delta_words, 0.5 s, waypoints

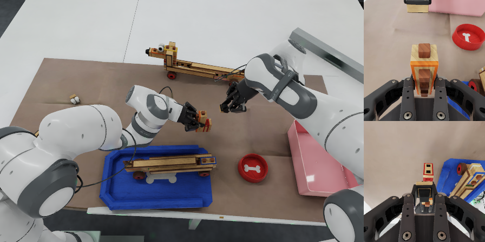R 194 771 526, -45 89 -3, 10 2 -100, 31. L 100 858 507, 79 62 4, 7 -2 -100, 32. Camera 975, 2 86 51, 100 -2 0

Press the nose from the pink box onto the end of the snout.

R near 1 tipaway 0 close 31 L right 12 down 26 away 16 tipaway 1 ccw 2 tipright 2 close 32
